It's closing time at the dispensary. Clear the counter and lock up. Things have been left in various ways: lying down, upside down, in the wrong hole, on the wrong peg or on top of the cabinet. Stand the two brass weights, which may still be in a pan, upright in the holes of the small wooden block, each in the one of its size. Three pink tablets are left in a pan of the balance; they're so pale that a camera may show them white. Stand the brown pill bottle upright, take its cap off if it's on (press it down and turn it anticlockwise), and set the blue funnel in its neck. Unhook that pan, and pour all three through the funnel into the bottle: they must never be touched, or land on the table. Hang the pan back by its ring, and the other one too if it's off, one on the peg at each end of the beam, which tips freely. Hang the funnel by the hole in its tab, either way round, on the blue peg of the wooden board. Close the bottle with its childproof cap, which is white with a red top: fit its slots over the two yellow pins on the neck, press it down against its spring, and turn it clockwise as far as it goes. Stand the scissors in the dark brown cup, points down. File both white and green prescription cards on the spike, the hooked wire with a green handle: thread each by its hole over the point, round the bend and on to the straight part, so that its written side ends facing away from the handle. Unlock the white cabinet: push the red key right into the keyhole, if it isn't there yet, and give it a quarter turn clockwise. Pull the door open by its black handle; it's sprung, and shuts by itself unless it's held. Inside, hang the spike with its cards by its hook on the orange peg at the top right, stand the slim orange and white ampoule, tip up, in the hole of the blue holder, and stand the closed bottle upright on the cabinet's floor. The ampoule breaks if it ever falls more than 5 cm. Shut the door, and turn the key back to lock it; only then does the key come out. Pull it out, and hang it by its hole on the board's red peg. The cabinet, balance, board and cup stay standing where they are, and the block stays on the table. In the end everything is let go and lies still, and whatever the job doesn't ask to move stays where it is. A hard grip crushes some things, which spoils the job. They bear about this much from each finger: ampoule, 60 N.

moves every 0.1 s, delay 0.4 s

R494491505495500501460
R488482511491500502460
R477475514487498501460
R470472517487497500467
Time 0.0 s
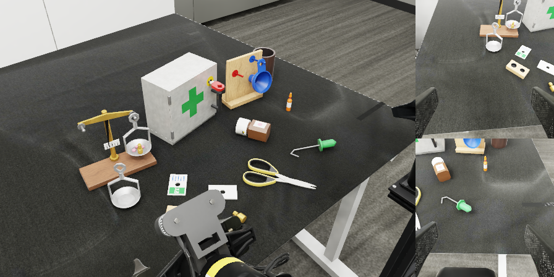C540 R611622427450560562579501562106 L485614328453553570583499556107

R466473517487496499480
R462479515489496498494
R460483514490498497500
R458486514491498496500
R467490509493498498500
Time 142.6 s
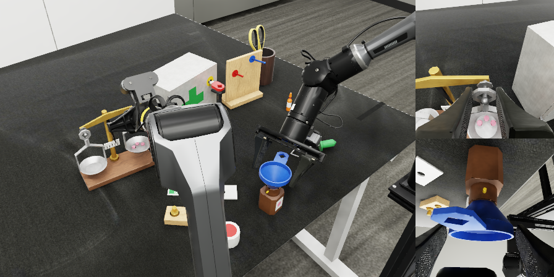C540 R532647392457571445579501439084 L451632434453543577586502552026

hold
hold
hold
L501500498
L502500495
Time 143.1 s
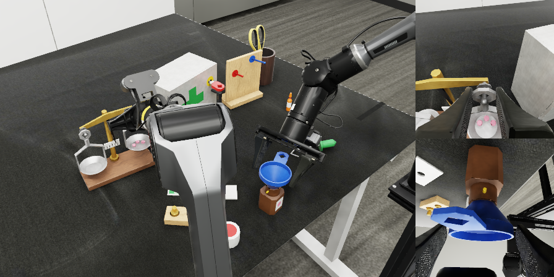C540 R532647392457571445579501439084 L452631433452542577586502552026

L504499494
L504499493
L504498494
L504498494
L503499496
L502499499
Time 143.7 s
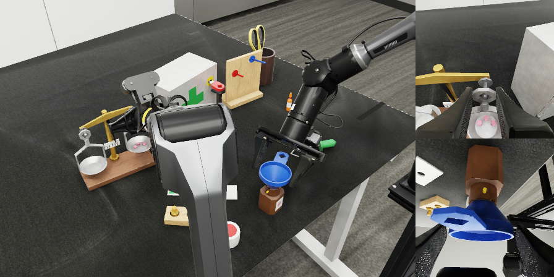C540 R532647392457571445579501439084 L453631431452543577585501553026

hold
hold
hold
hold
R508489506500499500500 L507499491
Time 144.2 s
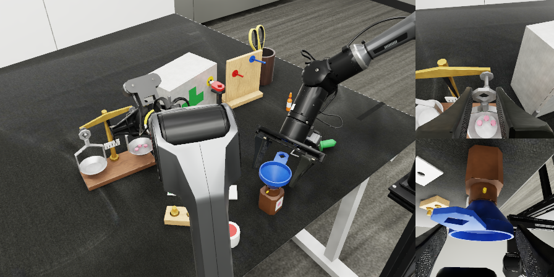C540 R532647392457571445579501439084 L453631429452543576585500553026

R516477511500497501500 L513499480
R516477511500497501500 L512500482
R515476515 L516497479500501500490
R514477517501500502500 L521493475499502500490
R514477519501500503500 L524491473499503500490
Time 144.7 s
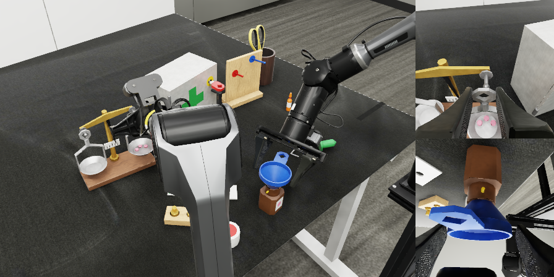C540 R534645393458571443580500440084 L455631427452543577585501552026

R518480520501502507500 L528487476499505499490
R522483522500504510500 L530485478498507499490
R526486522500504512500 L533483479498509499490
R520489515499503509500 L527489485497508498490
R518492512500504510500 L527490485498510499490
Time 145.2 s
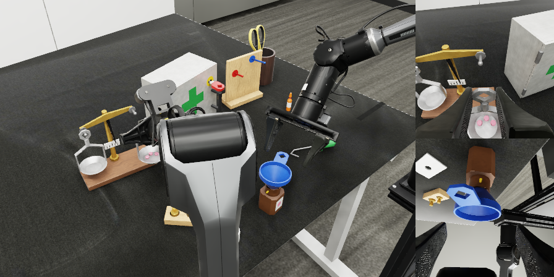C540 R539637399457570443581503442084 L463628418455543578587502549026

R518494513502506511500 L530488484498511499490
R519495515503508513500 L535485482498513499490
R514496511502506511500 L528489487498511500490
R511497508502505509500 L529491486498512499490
R510498507502505508500 L533492484499514499490
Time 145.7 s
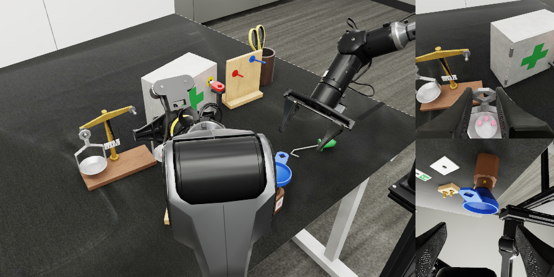C540 R548632407444564447576515437084 L475619410465542583592501539026

R511499508503506508500 L539489482499516500490
R508499506502505506500 L542491481499518499490
R504499502501503504500 L544494481498520499490
R502498500 L539498484497518498490
L541500484498519499490
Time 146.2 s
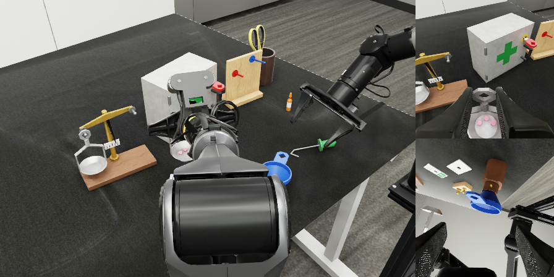C540 R553632412433559454569526432084 L488611403479541589598502522026

L543500484498521499490
L537501486498518499490
L539502485499520499490
L541504484499522499490
L534503487499518499490
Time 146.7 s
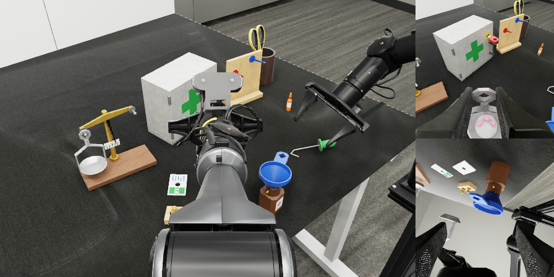C540 R554631412431557456567528431084 L503608396501542591600502498026

L536503487500518498490
L537504485500519498490
L541505483500522499490
L541505483499522498490
L531503488500517498490
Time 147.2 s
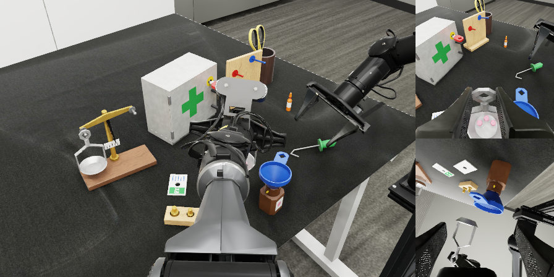C540 R554631412430557457566529431084 L514608391520542588597502477026

L526503489500514498490
L524503490500513499490
L523503491499512498490
L520503492499511498490
L517504493499510498490
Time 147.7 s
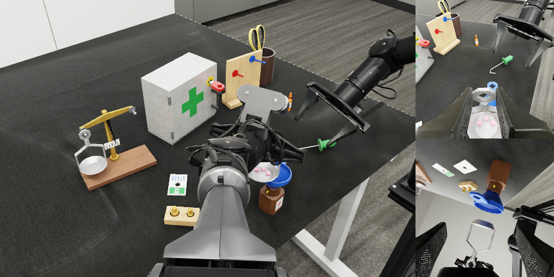C540 R554631412430557457566529431084 L526610386539542582589503455026

L516505494498509498490
L515506495498508498490
L514506495498508498490
L514506495498508498490
L513505495498507498490
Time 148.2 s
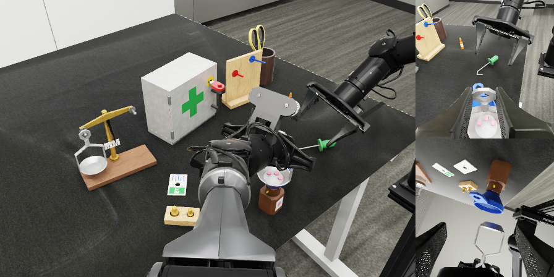C540 R554631412430557457566529431084 L532610383549542577583504445026

L510504496498505498490
L508503498498504498490
L507503498498503498490
L507503498498503498490
L507503498499503498490
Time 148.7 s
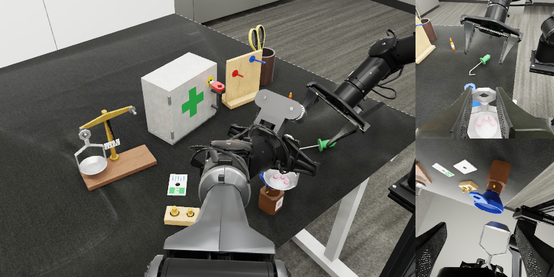C540 R554631412430557457566529431084 L535611382553542573580504440026

L505503499499503498490
L503501499
hold
hold
hold
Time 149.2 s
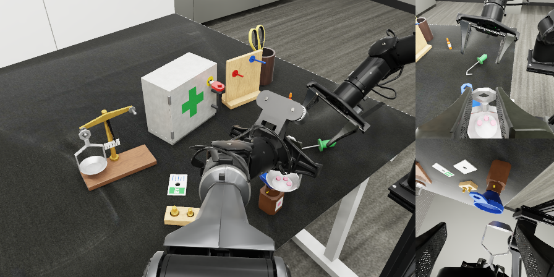C540 R554631412430557457566529431084 L537612381556543571578502437026

hold
hold
hold
hold
hold
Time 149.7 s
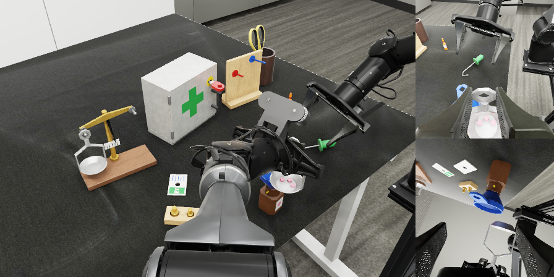C540 R554631412430557457566529431084 L537612381557542570577501436026

L497500507497496500490
L494499513494493500490
L493499518491490499490
L494499520489489498490
L496500521487489497490
L497499521487489496490
L495500519486490495490
L494501517485490495490
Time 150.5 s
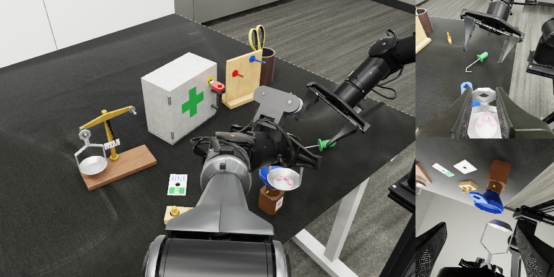C540 R554631412430557457566529431084 L536612385553547571582495442026

L493502516485490494490
L493503516486490494490
L492502517487490494490
L491501518487489494490
L490501516488489493490
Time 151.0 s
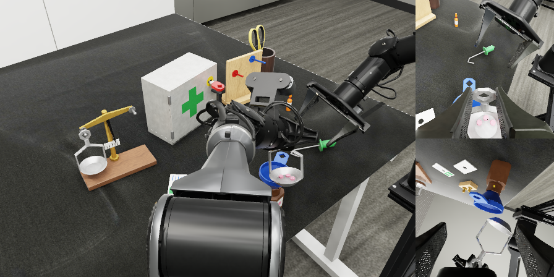C540 R554631412430557457566529431084 L535614392548559565587475458026

L488503514488489493490
L488504513488490493490
L488503513488490492490
L488503513489490492490
L488503513490490493490
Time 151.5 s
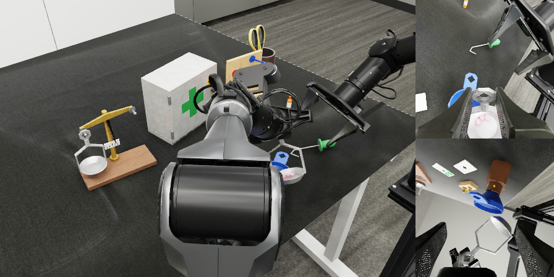C540 R554631412430557457566529431084 L532617397546567558588459478026

L491501511491491492490
L493500510493492492490
L493500508494492492490
L493500508494492492490
L493500508494493492490
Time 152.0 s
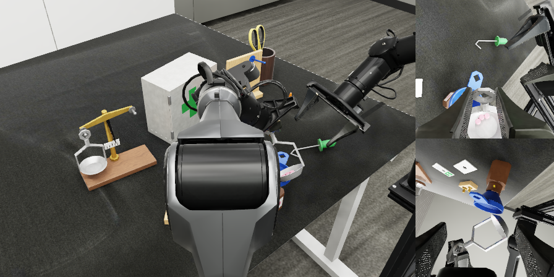C540 R554631412430557457566529431084 L528619401547571552585447496026

L493500508494493493490
L493500508494493493490
L493500508494493493490
L492501507495493492490
L492501506495493492490
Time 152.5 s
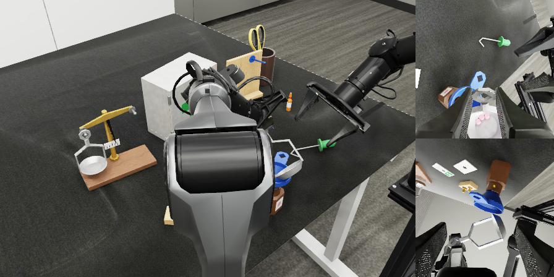C540 R554631412430557457566529431084 L525622403550572548578438511026

L492502506495493492490
L493502505495493492490
L493502506495493492490
L493502506495493492490
L493505503494493492490
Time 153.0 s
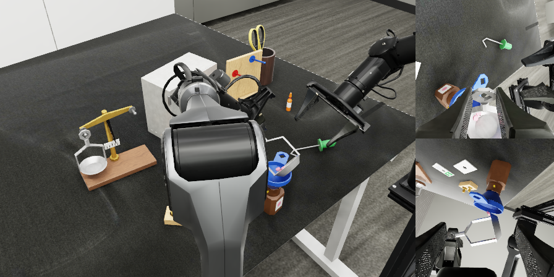C540 R554631412430557457566529431084 L522624405553571546569432524026

L493508500493493491490
L494508499494493491490
L494508499494493491490
L494508500494493491490
L494507500494493492490
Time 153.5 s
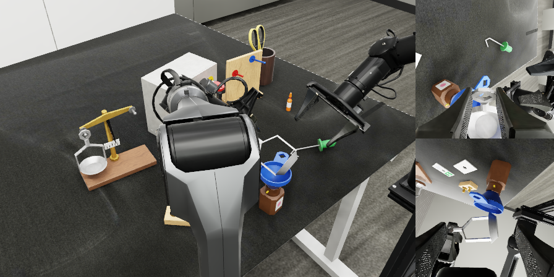C540 R554631412430557457566529431084 L519627406557569545559428536026

L496505500496495494490
L497504499496496495490
L496505499496496494490
L496505499497496495490
L498503500498497497490
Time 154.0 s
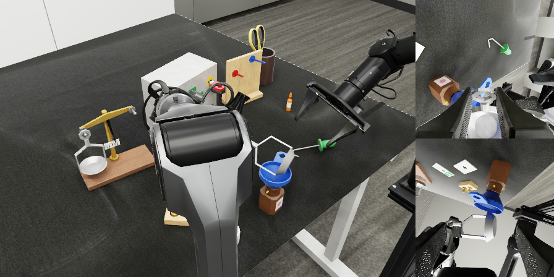C540 R554631412430557457566529431084 L517631405561566544548425546026

hold
L502500500500501500490
L504500500501502501490
L504499500
L503499500
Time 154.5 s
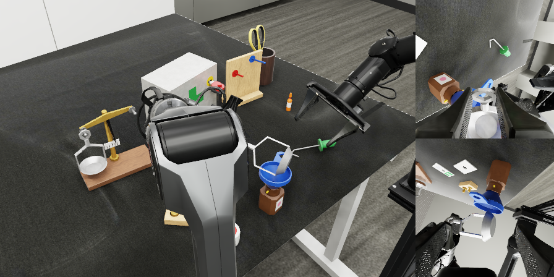C540 R554631412430557457566529431084 L516632405563564545541424551026

L502499500
L502499500
L502499500
L502499500
L502499500
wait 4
R499501501500500500508 L499490502503502505490
R499501502500501500508 L500481503506504510490
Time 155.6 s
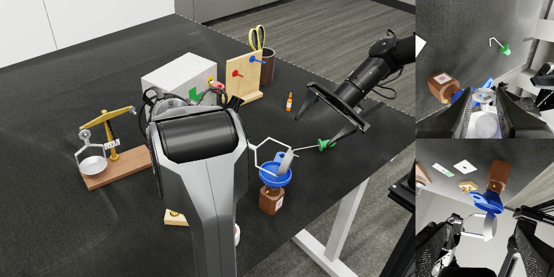C540 R554631412430557457566529431084 L517632405563564544542424550026

R499501502 L503473503509506513490
R500501502 L505470503510507515490
L507466505510505513490
L508461507510502512490
L505469507507500507490
L497471512510496507490
L490472517514493508490
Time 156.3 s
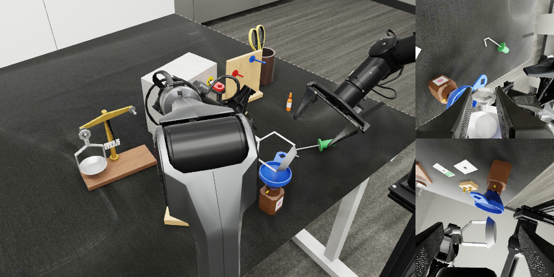C540 R554631412430557457566529430091 L519623405558568545558427537026

L482477521517491511490
R500501501500500499500 L477483523518490512490
R497503498499499495500 L471492523517489513490
R495504495497498491500 L467498523516489514490
R490505492497496486500 L463500522515489516490
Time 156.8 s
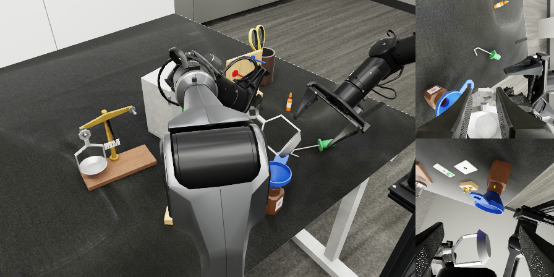C540 R555631412430557457566529430091 L520613408550567555564429529026

R486505490498495484500 L459500521514488517490
R480506488500495482500 L456502519513488518490
R476507486501495480500 L453505517512487519490
R471508482503497482500 L452508514510487520490
R468509479505497484500 L452511512508487519490
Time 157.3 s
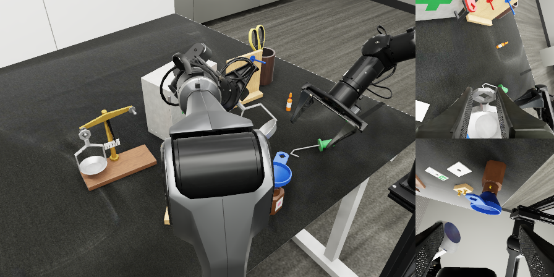C540 R552632410438562452571519432091 L508611417528560575573436524026

R475507483505499489500 L462510509505490515490
R478509484504499492500 L462511507505491516490
R480512483503499495500 L459512507505490517490
R485510488503499497500 L453515505504489521490
R491505495 L450517503502488522490
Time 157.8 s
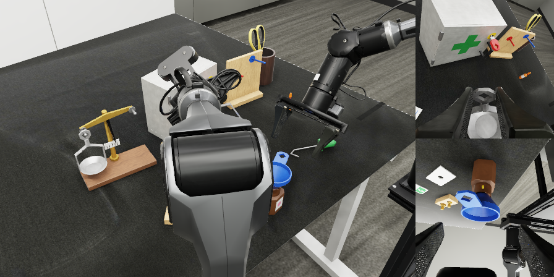C540 R541635402457576451577502437091 L493614422502553585583451528026

R494501500 L461513502501491517490
R496499501 L461513500500490516490
R496499500 L459515499499489517490
R497499500 L466512499499492515490
R498500501 L467512499498492513490
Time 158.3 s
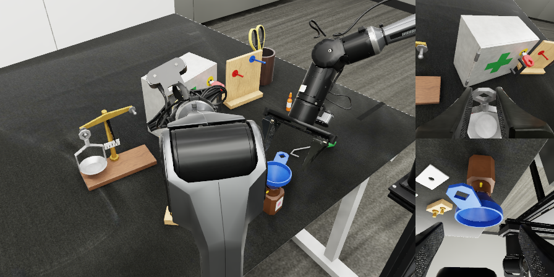C540 R537639397462579451578500438091 L480620423483548586588469535026

R499500501 L470511500499493511490
L470511501498493511490
L474509500499494510490
L478506503499495508490
L481502505500496506490
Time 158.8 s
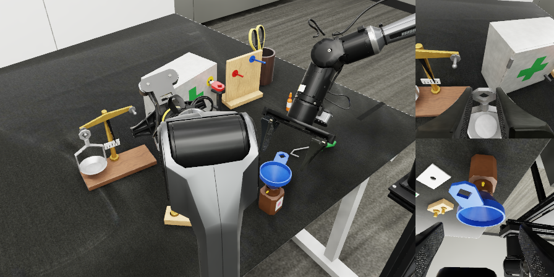C540 R537638397462579452578500438091 L468626423465545582589488545026

L483500506500496505490
L484498506501497504490
L484498506501497504490
L484498506501497503490
L484498506501497504490
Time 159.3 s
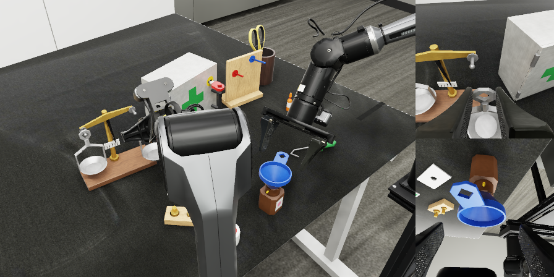C540 R537638398462579452578501438091 L462630424457545579587498549026

L487497505502497503490
L489496503502497503490
L491496503502498502490
L492495502502498502490
L492495502502498502490
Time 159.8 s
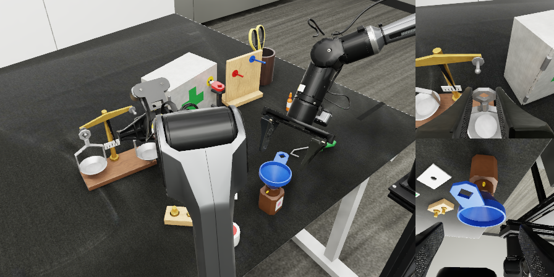C540 R537638398462579452578501438091 L459631425455544578587500550026

L492495502502498502490
L494496502
L496498501
L499499501
hold
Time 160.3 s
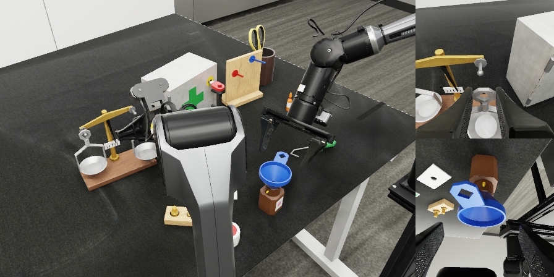C540 R537638398462579452578501438091 L458631426454543577586501551026

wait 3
L499502505499501499490
L497505509498501498490
L496505511498501498490
L495505511498501498490
L496505509
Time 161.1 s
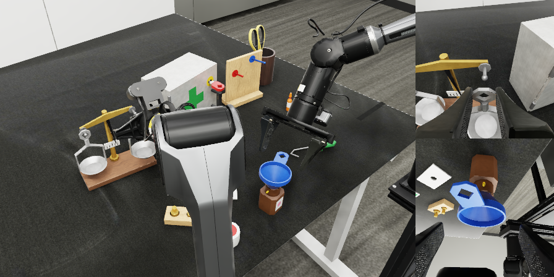C540 R537638398462579452578501438091 L456630426452542577585502552026

L496504507
L497503506
L497503506
L498503506
L498503506
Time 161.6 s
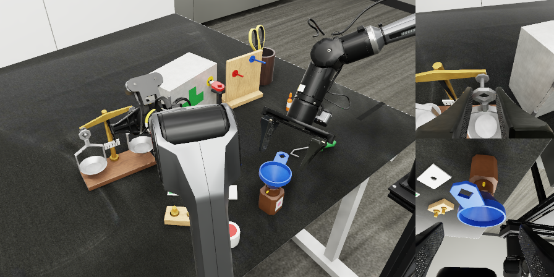C540 R537638398462579452578501438091 L454631431453542578586502551026

L499504505500501499490
L499506504501501500490
L499509501
L498509500500499500490
L498509498
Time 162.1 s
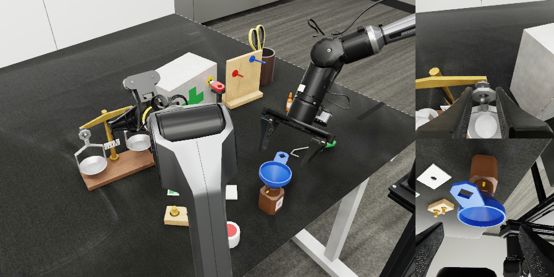C540 R537638398462579452578501438091 L452631434453542577586502551026

L499507497
L499505498
L500504498
L501504498
L501504498
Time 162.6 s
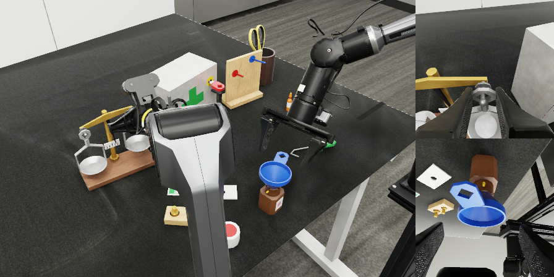C540 R537638398462579452578501438091 L451633435452541578586502552026

L501504498
L501504498
L501504498
L501504498
L501503498
L501503498
L501503499
L500502499
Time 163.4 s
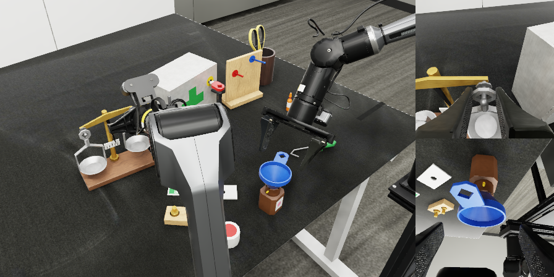C540 R537638398462579452578501438091 L451633434452541578586502552026

hold
hold
hold
hold
hold
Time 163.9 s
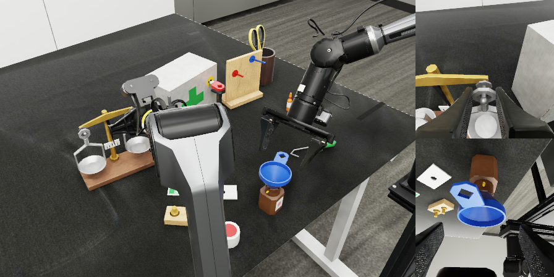C540 R537638398462579452578501438091 L451634434452542577586502552026

L500500500501500500517
L500500500501500500517
L500499500501500500512
L500498501
L500498501
L500498501
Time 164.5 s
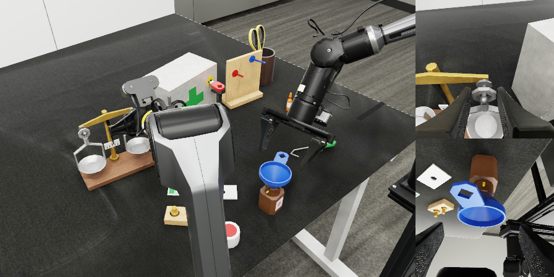C540 R537638398462579452578501438091 L451634434453542577585501552035

hold
hold
hold
hold
hold
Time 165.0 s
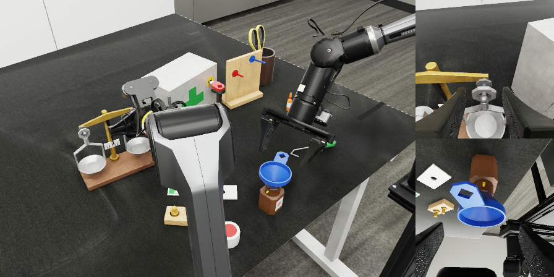C540 R537638398462579452578501438091 L451634434453542577586501552041

R497508494499500500500
R495514490
R494517488498500500500
R495517488
R497515490
R498513491
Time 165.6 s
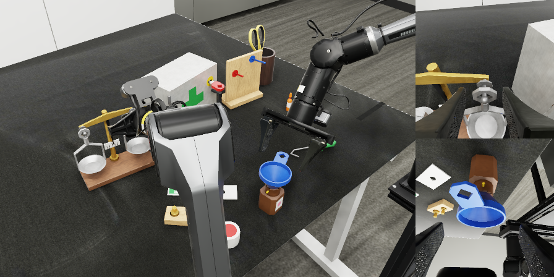C540 R536639397462579452579500438091 L451634434452542577585501552041

R499511493
R499510493
R499509494499500499500
R499505497
R498502500501500499500
